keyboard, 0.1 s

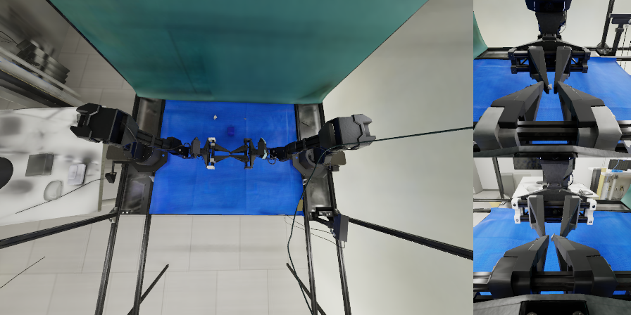R 8 640 151, -100 1 -2, -2 -2 100, 3. L -16 638 152, 100 -1 -1, -1 0 -100, 14. Camera 786, 5 98 20, 100 -5 0

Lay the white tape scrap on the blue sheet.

R> x3 L> x8
